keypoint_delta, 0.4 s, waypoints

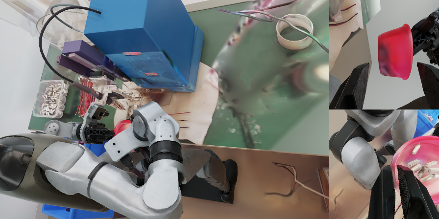R -400 622 115, -65 73 -20, -52 -23 82, 6. L -477 639 165, 99 0 -15, -1 -100 -7, 53. Camera 722, -44 85 28, 89 46 0

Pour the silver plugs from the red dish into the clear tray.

R500500500497498505503501495 L509501498500504500500495498
